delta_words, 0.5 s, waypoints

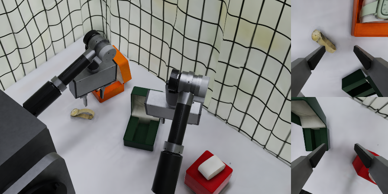R 86 946 661, 7 96 25, 97 0 -25, 56. L -179 1017 810, -10 99 4, 82 6 57, 57. Camera 1092, 0 78 63, 100 0 0

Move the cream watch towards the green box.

R right 0 close 1 L left 23 down 5 near 19 tipaway 6 ccw 33 tipleft 8 close 1
